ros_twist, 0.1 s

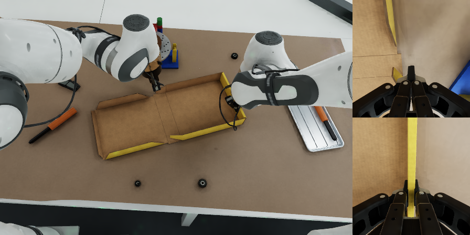R 497 -234 29, -1 -1 -100, 35 -94 0, 10. L 571 80 38, 13 -11 -99, 94 33 9, 0. Camera -9 7 837, 49 -1 -87, 4 -100 4

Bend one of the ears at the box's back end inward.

right_twist: {linear: {x: 0.000, y: 0.000, z: 0.000}, angular: {x: 0.00, y: 0.00, z: 0.00}}
right_gripper: {position: 0.000}
left_twist: {linear: {x: -0.049, y: -0.030, z: -0.003}, angular: {x: 0.00, y: 0.00, z: 0.00}}
left_gripper: {position: 0.000}
